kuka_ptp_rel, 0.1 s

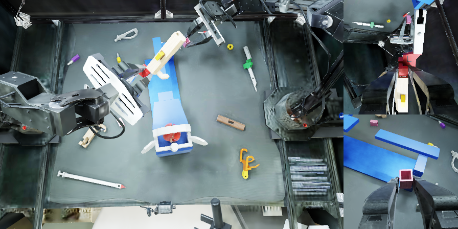R joints -57 18 20 73 68 -132, 235 -83 135, -39 81 -45, 86 49 13, 17. L joints -20 -1 -6 47 81 122, 17 35 354, 60 -47 -64, 73 66 20, 14. Camera -198 -18 812, 25 -1 -97, -2 -100 1

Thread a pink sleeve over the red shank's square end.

R: PTP_REL {A1 2.36, A2 -0.85, A3 -1.69, A4 0.52, A5 -0.18, A6 1.09}
R: GRIP(0.0)
L: PTP_REL {A1 -0.10, A2 -0.15, A3 1.14, A4 5.22, A5 -1.71, A6 0.39}
L: GRIP(0.0)
